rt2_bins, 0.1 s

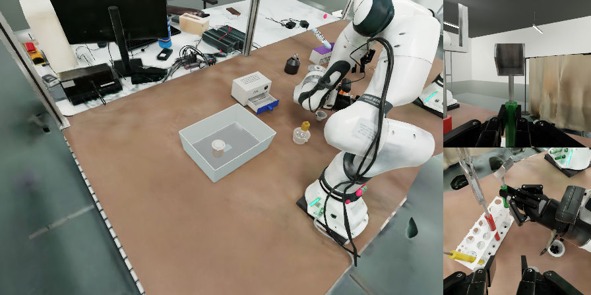R 293 -19 229, -53 32 -79, 52 85 0, 37. L 115 70 161, -87 -49 12, -49 87 1, 16. Camera -57 1133 788, 48 -45 -76, -62 -78 7

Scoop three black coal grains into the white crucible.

0 128 128 128 128 128 128 147 128 128 128 128 128 128 255
